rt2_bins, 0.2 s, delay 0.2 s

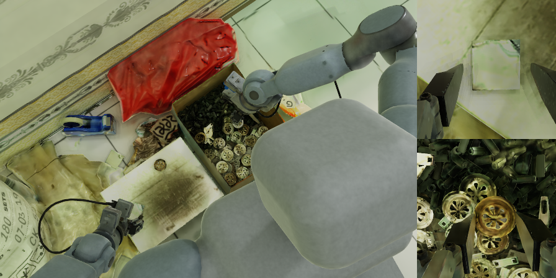R 368 -128 58, 9 12 -99, 42 -91 -8, 37. L 235 299 125, 30 -32 -90, -71 -70 1, 59. Camera 16 158 1479, 23 -12 -97, -46 -89 0

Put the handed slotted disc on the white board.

0 126 145 164 123 130 137 187 144 95 144 107 109 121 103
